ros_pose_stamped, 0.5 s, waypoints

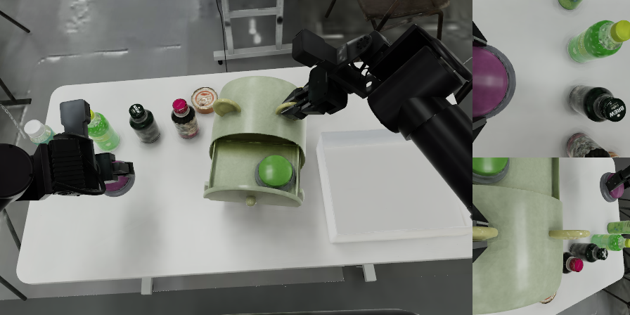R 567 -76 261, 7 64 -77, 99 -11 1, 14. L 464 316 180, 31 4 -95, 16 -99 1, 70. Camera 150 -1 909, 43 5 -90, 0 -100 -6
right_pose: {position: {x: 0.5672, y: -0.0758, z: 0.2611}, orientation: {x: -0.699, y: -0.629, z: -0.256, w: 0.225}}
right_gripper: {position: 0.0135}
left_pose: {position: {x: 0.4641, y: 0.3164, z: 0.1800}, orientation: {x: -0.984, y: -0.080, z: -0.160, w: 0.006}}
left_gripper: {position: 0.0696}

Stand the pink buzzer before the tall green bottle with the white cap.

right_gripper: {position: 0.0004}
left_pose: {position: {x: 0.4540, y: 0.5031, z: 0.0876}, orientation: {x: -0.972, y: -0.174, z: -0.154, w: 0.028}}
left_gripper: {position: 0.0562}
